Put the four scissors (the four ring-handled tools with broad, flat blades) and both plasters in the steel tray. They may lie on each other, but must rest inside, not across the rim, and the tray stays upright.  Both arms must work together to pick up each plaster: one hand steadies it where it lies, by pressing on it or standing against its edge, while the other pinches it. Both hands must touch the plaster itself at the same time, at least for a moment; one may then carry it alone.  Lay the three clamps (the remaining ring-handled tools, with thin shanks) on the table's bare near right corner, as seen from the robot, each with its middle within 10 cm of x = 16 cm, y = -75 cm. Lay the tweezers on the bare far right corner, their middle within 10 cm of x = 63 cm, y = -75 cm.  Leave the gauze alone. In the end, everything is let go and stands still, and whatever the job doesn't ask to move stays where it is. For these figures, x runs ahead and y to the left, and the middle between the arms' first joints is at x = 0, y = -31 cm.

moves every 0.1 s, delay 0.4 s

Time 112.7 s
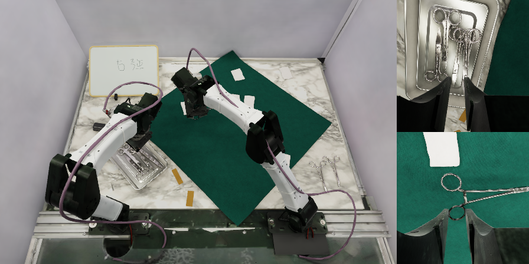C561 R498725393495590543599499515026 L448718355462589526560502580022

R500507500
R500507500
R500507500
R500507500
R500507500
R500507500
R511507495499505500490
R521507490498511500490
R541506479497521500490
R553490476500529503490
R563475477504536505490
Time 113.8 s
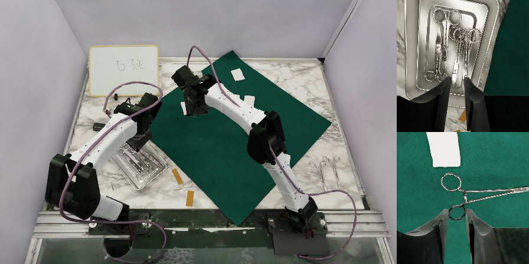C561 R498724393494590544599500514026 L448718355462589526560502580022

R565469480507539506490
R567475479508541505490
R568487475505541502490
R570494470504542500490
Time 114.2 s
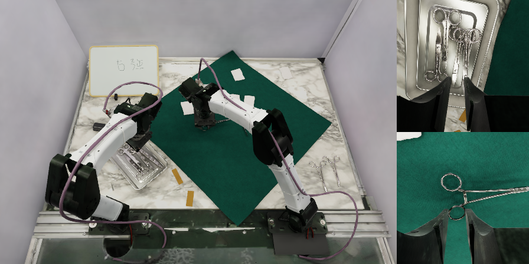C561 R510733383506594534600494498026 L448718355462589526560502580022

R571496469503542499490
R575495465502541498490
R577494464502541498490
R578495462502541496490
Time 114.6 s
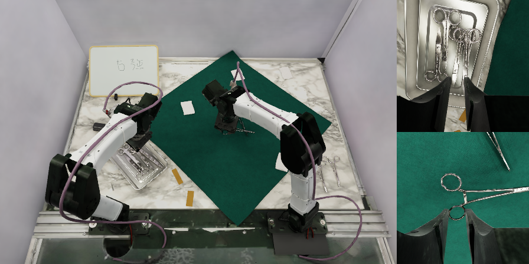C561 R531727376515593533592498461026 L448718355462589526560502580022

R578497459501540495490
R578499457500539494490
R578500455499539494490
R578500454498538493490
